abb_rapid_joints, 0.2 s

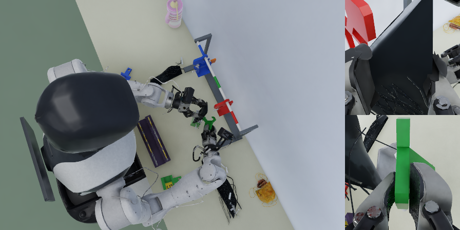R joints -73 -75 85 -93 -24 -24 66, 458 -70 176, 38 86 -34, 59 -50 -63, 11. L joints 82 -71 -58 -113 73 -3 -15, 448 -6 266, 76 -64 -7, -64 -77 0, 43. Camera 193 -221 1330, 11 23 -97, 92 -40 1
T_ROB_R: MoveAbsJ [-72.7,-75.3,84.9,-93.0,-24.0,-24.2,65.6], vmax, fine, tool0;
T_ROB_R: g_MoveTo 10.8;
T_ROB_L: MoveAbsJ [82.0,-71.5,-57.7,-112.8,73.1,-2.8,-14.7], vmax, fine, tool0;
T_ROB_L: g_MoveTo 42.5;

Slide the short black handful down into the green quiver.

T_ROB_R: g_MoveTo 0.0;
T_ROB_L: MoveAbsJ [82.1,-71.4,-57.5,-112.1,73.6,-2.8,-13.8], vmax, fine, tool0;
T_ROB_L: g_MoveTo 38.1;
